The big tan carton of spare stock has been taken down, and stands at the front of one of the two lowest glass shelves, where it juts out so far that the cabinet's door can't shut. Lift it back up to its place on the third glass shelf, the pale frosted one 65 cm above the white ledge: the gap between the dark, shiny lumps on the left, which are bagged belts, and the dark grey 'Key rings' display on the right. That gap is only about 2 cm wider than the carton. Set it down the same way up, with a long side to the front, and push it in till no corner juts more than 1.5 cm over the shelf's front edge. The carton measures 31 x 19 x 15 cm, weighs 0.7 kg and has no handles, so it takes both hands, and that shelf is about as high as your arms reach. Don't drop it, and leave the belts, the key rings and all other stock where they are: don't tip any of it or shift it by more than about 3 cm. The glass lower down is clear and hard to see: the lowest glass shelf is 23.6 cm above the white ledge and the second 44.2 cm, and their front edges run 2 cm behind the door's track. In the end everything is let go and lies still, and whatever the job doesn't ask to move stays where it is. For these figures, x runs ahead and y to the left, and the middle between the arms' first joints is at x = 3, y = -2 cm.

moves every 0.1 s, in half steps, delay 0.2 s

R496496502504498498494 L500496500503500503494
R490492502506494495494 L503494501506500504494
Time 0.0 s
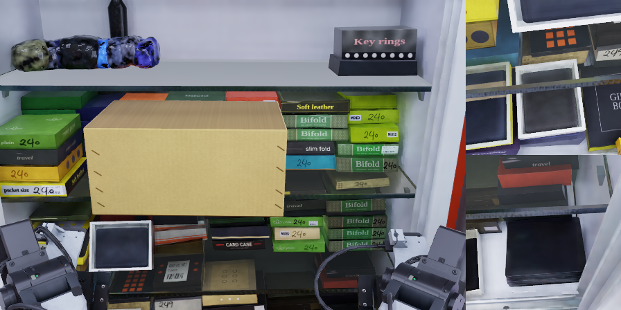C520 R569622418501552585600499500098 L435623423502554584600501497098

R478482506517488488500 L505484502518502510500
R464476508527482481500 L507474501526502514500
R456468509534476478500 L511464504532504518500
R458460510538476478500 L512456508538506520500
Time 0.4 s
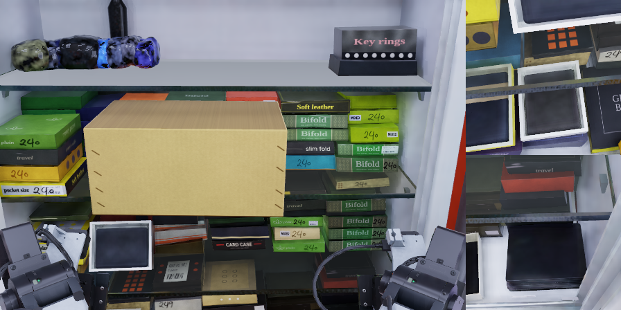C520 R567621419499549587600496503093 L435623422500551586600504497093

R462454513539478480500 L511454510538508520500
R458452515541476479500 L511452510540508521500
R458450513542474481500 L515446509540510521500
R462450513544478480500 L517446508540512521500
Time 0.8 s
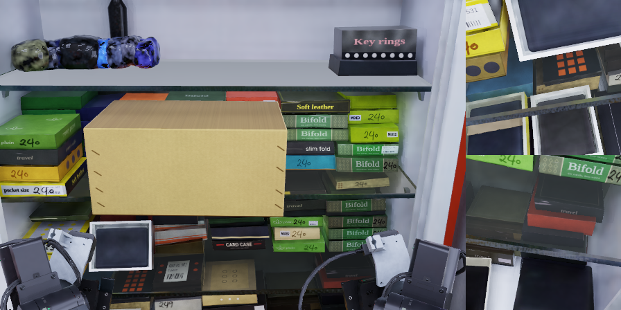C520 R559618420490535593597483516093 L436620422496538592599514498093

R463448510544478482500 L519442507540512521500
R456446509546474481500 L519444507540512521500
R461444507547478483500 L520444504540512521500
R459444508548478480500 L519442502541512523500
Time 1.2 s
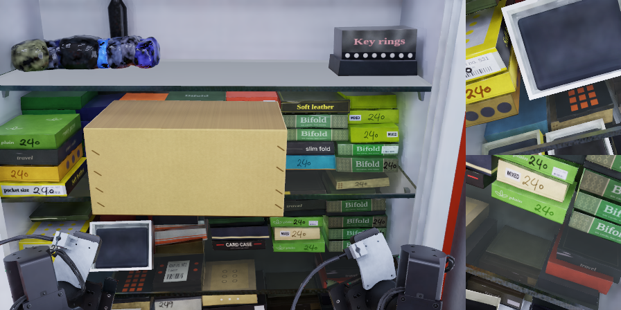C520 R552613422478519596592471527093 L437615423496522598597525498093

R456442505550478479500 L520442500541512523500
R459440506552480478500 L522442499542512525500
R462440504553482480500 L522440499542512525500
R462440504553484482500 L522440499544512524500
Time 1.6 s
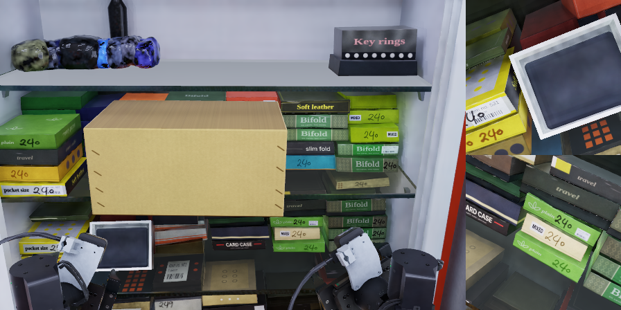C520 R544609423464503593584458534093 L439610424499505600594535499093

R460438503556484483500 L520438500544512524500
R459438506556484483500 L522438499544512524500
R463442510557488485500 L522434501542512525500
R466444513555492486500 L521434502542512525500
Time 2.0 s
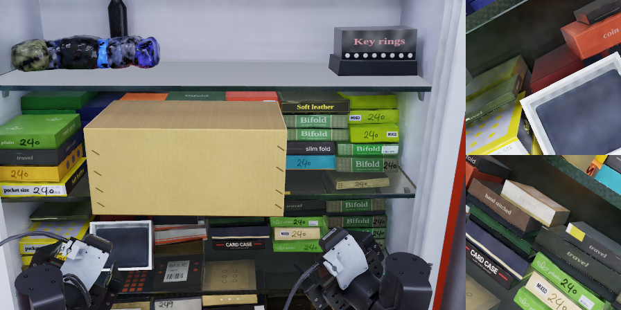C520 R537603424451486586576444533093 L440606426504488599590544502093

R476452509548496489500 L513442500534508522500
R484454503541500492500 L506456504527506516500
R495462498530502497500 L506470504518506510500
R499474494520504500500 L507482501510504507500
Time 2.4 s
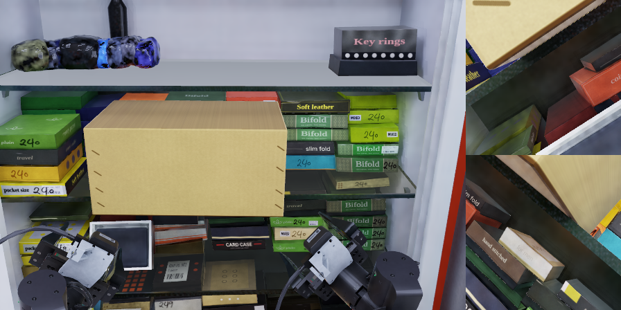C520 R531599427444472578569432526093 L443598426511472595585553506093

R503486497511504499500 L506488499505504502500
R504496500504504500500 L504494500
R503500501 L503496501
R503500503
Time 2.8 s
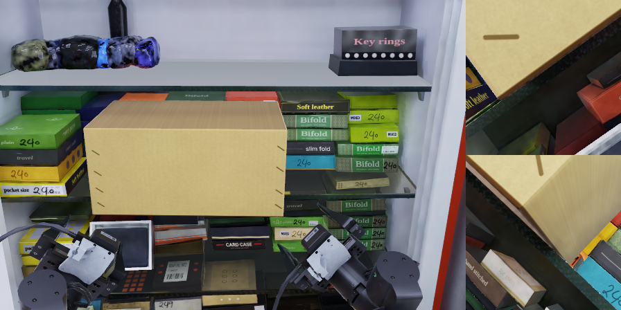C520 R530595427443465575568429519093 L443596427514467594583556507093

hold
hold
hold
hold
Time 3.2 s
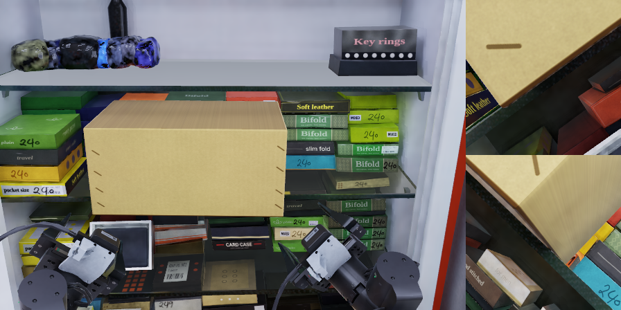C520 R530594427444465575568429518093 L444595426514467593582556507093

hold
hold
R496498502504498500500 L500498504503500503500
R494496505508498498500 L499494507505502506500
R487488510520498495500 L498486514512504512500
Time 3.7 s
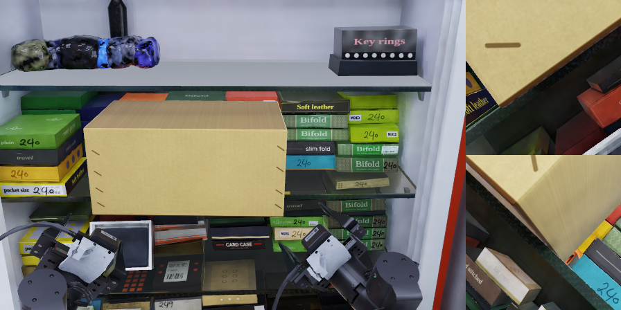C520 R531595427445464575569429517093 L444595427515467593583556507093

R482482517530498493500 L498478521518504516500
R478474519539498493500 L501472522525506521500
R476466515545500493500 L502464519531506523500
R477456508552500494500 L507456515535506528500
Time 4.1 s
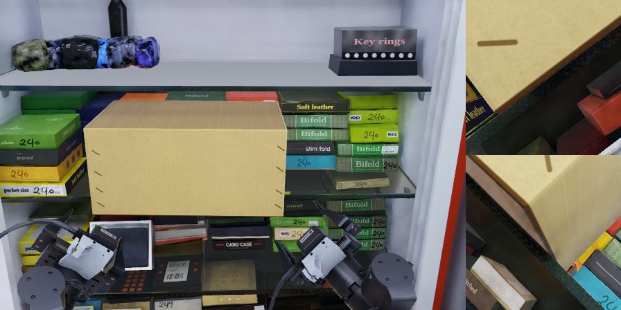C520 R529595430443460572567427513093 L443595430519464591581558506093

R478448501557500494500 L511450510540508530500
R477444497557500496500 L522444505541508532500
R471440494557500496500 L529442500541508532500
R469434486553498496500 L536438492540506530500
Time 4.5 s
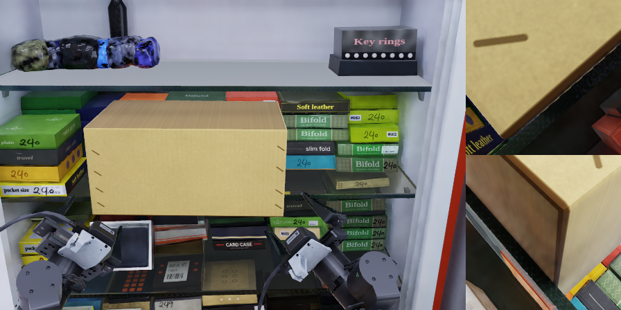C520 R524593436441450564564423499093 L442592437527456586576564509093

R473428479549498497500 L537434485539504528500
R483430473541498499500 L530436480534502522500
R487442475533498500500 L521442479528498518500
R493464484520498500500 L511458482521496512500
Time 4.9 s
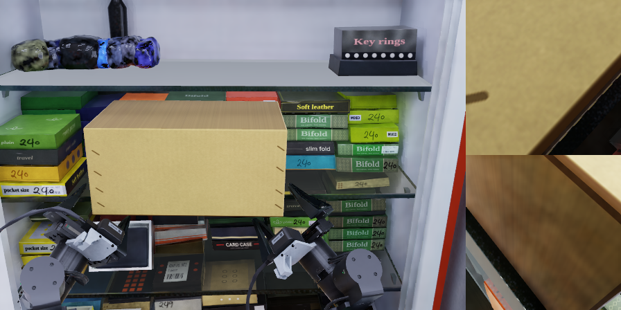C520 R519589439439441553562423486093 L447588439537449578570570513093

R494478492513498499500 L507468486514496507500
R497482493507498497500 L502476490509494505500
R496484495 L498478492506494504500
R497486497 L497480493505494502500
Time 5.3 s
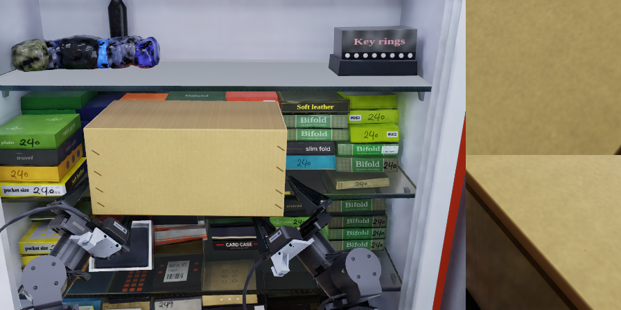C520 R518585437439436547563425479093 L449584438541445573567572517093

R497486497 L497480493505494502500
R498490501 L496482495504496500500
L495488498
R498504505 L494496501
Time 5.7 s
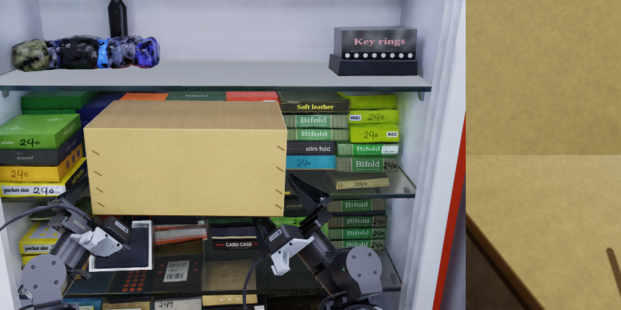C520 R518583436439435545563425477093 L450582437541444572565573519093

R498506505 L495500502
R500504504 L496500502
R500504504
hold
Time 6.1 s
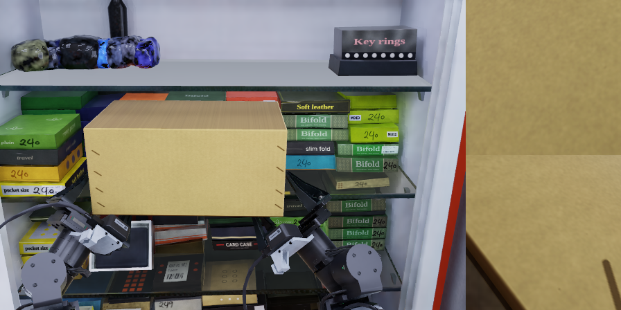C520 R517583436438435544562425478093 L449581437540443572565573521093

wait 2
R500496500 L502498499
R500492500 L502494499
R500486500 L502490499
R500482500 L504486498
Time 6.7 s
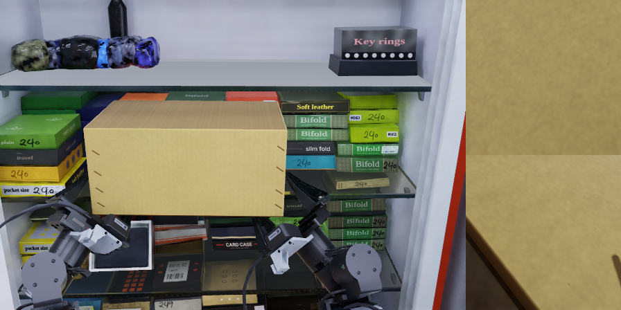C520 R517583436438436545562424478093 L449581437540443572566573521093

R497480497 L506488499
R494482496 L510488498
R489486494 L513486494502500504500
R487488491500502500500 L516486491504498505500
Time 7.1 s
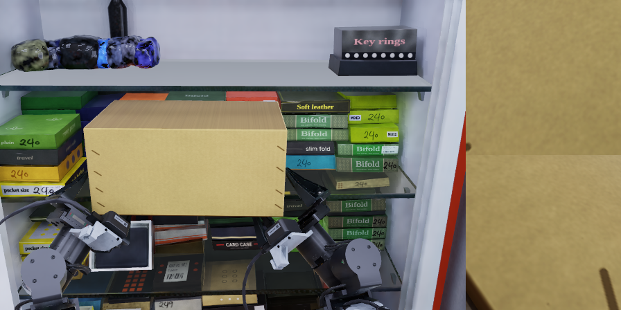C520 R517581437438436545561424478093 L449580437540444573566573520093

R484490490501500497500 L517486488505498506500
R482492489 L518486487505500506500
R483492486502496495500 L520484486506502508500
R484494483504496494500 L519484485508504507500
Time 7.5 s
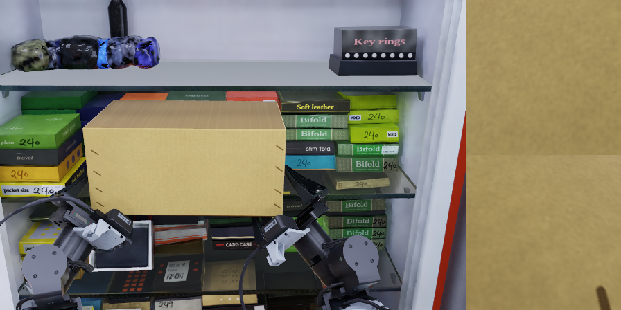C520 R516581437439436548562425478093 L450580437538445575566573519093

R485494483504494494500 L521484484509506509500
R485494483505494496500 L521484484509506509500
R484494483505492496500 L521484484509506509500
R485494483505492496500 L520484482509506509500
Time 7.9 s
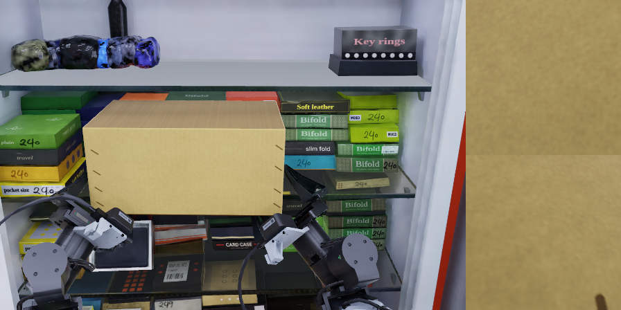C520 R516580438440437549561424477093 L450581438537446576566573520093

R485494483505492496500 L520484482509506509500
R485494483505494496500 L518484483510506508500
R488494483506494495500 L518484483510506508500
R489494485506494495500 L518484483510506508500
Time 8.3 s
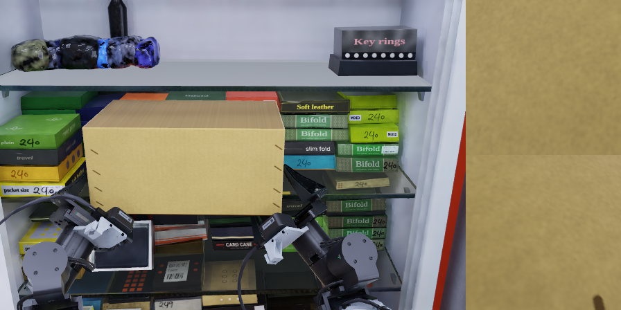C520 R516580438440437550561424478093 L449581438536446576566572520093

R488496483506494495500 L518484481510506508500
R488496483506494495500 L518484481510506508500
R488496483506494495500 L518484481509506509500
R489496485506494495500 L518484481509506509500
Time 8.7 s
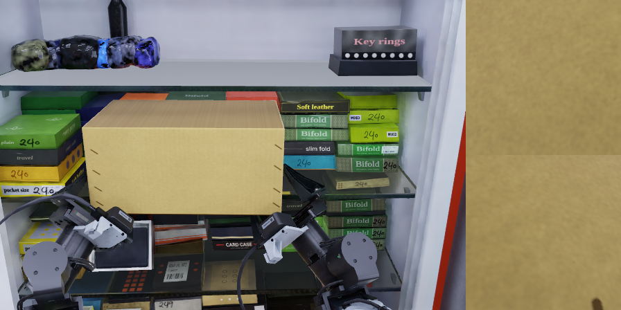C520 R516580438440437550561424478093 L449581438536446576566572520093

R489496485506494495500 L518486483509506509500
R489496485506494495500 L517486484509506509500
R489496485506494495500 L517486484509506509500
R489496485506494495500 L517486484509506509500
R489496485506494495500 L517488484509506509500
R489496485506494495500 L517488484509506509500
R489496485506494495500 L517488484509506509500
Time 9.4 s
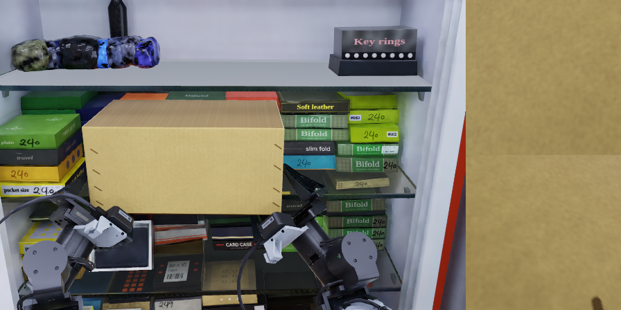C520 R516580438440437550561424478093 L449580438536446576566572519093

R489496485506494495500 L517488484509506509500
R489496485506494495500 L517488484509506509500
R489498485506494495500 L517488484509506509500
R489498485506494495500 L517488484509506509500
R489494485506494495500 L517486484510504508500
R489492485507494497500 L518484483510504508500
R491488484509494496500 L519478478513502509500
R492486482511496495500 L518474476513500509500
R498486477511496495500 L522470466517498512500
R502484471514496496500 L526468455521496512500
R508484459515494495500 L533466438526494512500
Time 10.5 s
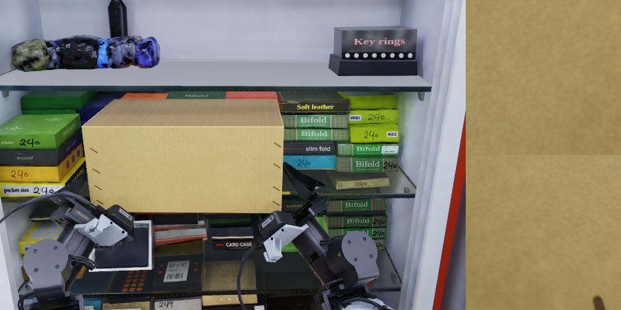C520 R516579438440437550561424477093 L449580439535446577567572519093

R511484453515494495500 L537468428527494516500
R513492448515490493500 L537476423525494517500
R513502448510488493500 L538486425521496517500
R513514448507488492500 L540500433514500516500
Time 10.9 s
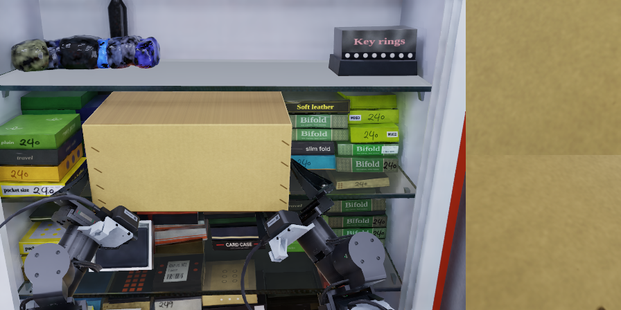C520 R519575433441434547562426473093 L452576432533441574566570527093

R510522449502488490500 L536510444509504516500
R499528465499488489500 L528514465506504513500
R497526469499490487500 L525516473506506513500
R496528473499490487500 L523516478506506513500
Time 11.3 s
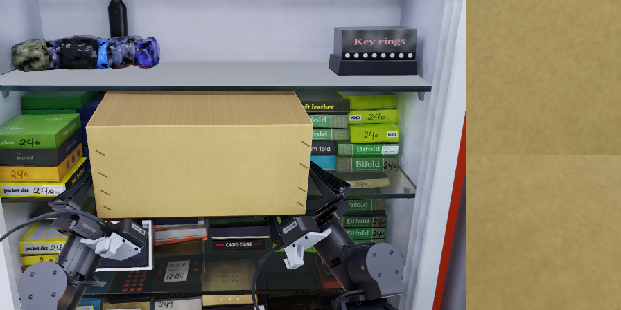C520 R523573425442430542563429470093 L457572420534436569563570534093

R496528473499490487500 L524518476506506513500
R495528476499490489500 L523518478503506512500
R493528481498492490500 L520518482503504512500
R491526484498492490500 L519518489503504512500
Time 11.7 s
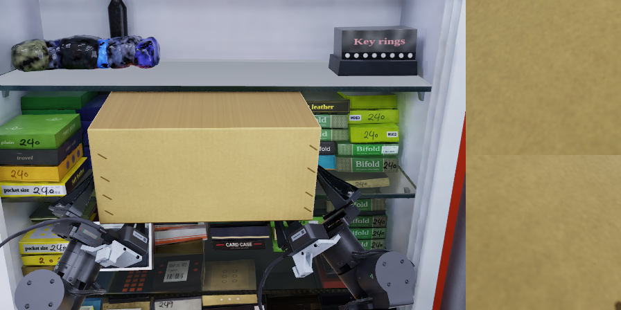C520 R525572420441430541563429469093 L459572416536435566563570534093

R493524484499492489500 L518518492503504512500
R493524484499492489500 L518518492503504512500
R493524481499492489500 L520518491503506512500
R491524484499492489500 L517518494503504512500
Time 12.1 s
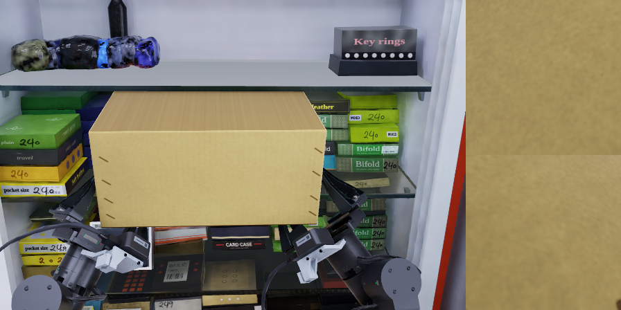C520 R526572417441430540563429469093 L460572413538434565563570534093

R489524490499492489500 L514518498503504512500
R487524495499492489500 L512518501502502510500
R487524495499492489500 L512518501502502510500
R487524495499492489500 L512520503502502510500
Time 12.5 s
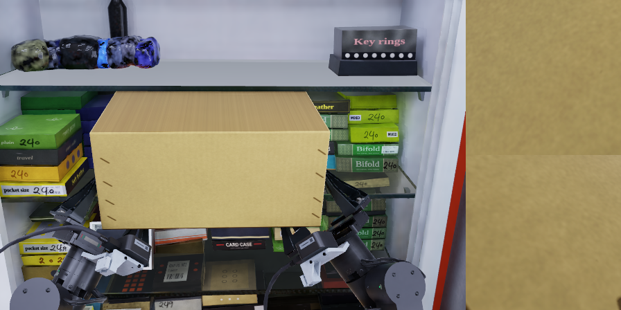C520 R527572415441430540563429469093 L461572412539434564564570533093

R487524495499492489500 L512520503502502510500
R485524496499492489500 L512518503502502510500
R485524496499492489500 L512518501501502511500
R485524496499492489500 L512518501501502511500
R485524496499492489500 L512518503501502511500
R485524496499492489500 L512518503501502511500
R485524496499492489500 L512518503501502511500
R487524495499492489500 L512518503501502511500
R488526488501492488500 L515520495503504512500
R491526480501490488500 L517522488504506514500
R495528465505490487500 L521522475508510514500
R498526457508490488500 L527522468511514515500
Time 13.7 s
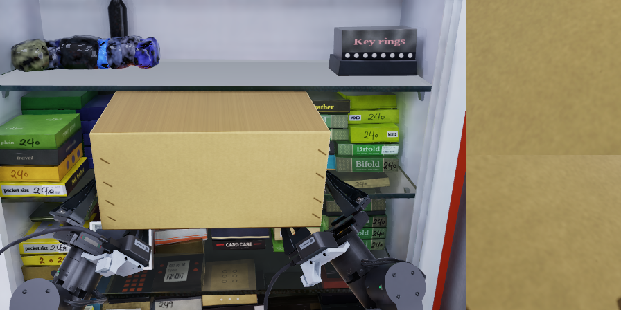C520 R527572415441430540563429469093 L461572412539434564564569534093

R501524453508490490500 L529520463514516516500
R501520453508490490500 L530516460516516517500
R501516458507492490500 L529512463519516518500
R500512461507492490500 L528508465518516516500
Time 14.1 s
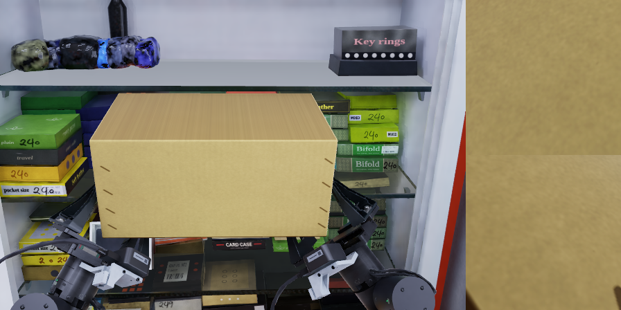C520 R529573409440429536563430467093 L462573407542431559563569535093

R498508468505494491500 L528504470518516516500
R496506473505494491500 L526500475516514517500
R496492478505496491500 L525488482514514516500
R495476480502496490500 L523474483514514516500
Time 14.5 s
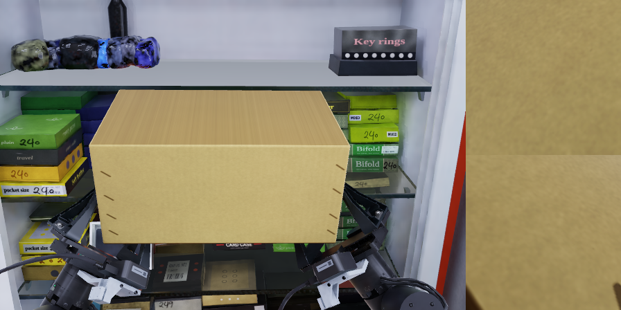C520 R531571403440427532563432463093 L464571401547427550563567539093

R493444481504496489500 L523444483514514516500
R493420481502496490500 L523418478514512516500
R491412489500494491500 L520408482511508515500
R488418499496494491500 L519416489504506514500
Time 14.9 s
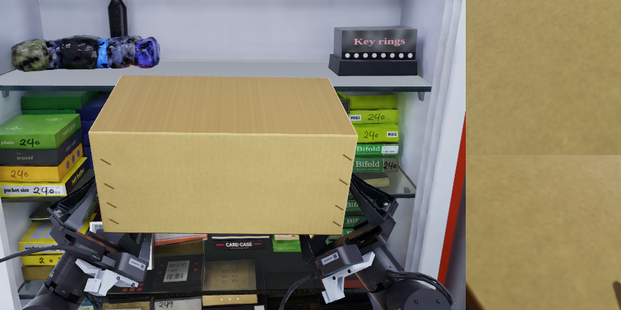C520 R532564400441426531563433460093 L465563399551425542564566540093

R487426510491494491500 L518426501498504514500
R487432519486492489500 L517430512492504512500
R486438526483492488500 L515436519489504514500
R486444531482492489500 L513442525486504513500
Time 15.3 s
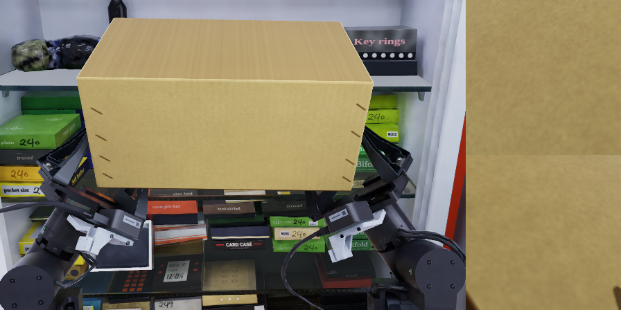C520 R533546395442423526563437455093 L466545395552422535564562545093

R485454533481492487500 L515452528482504513500
R484462536479494488500 L515460533479504512500
R483472539476494487500 L514470535477504513500
R483480541474494488500 L513478538475506512500
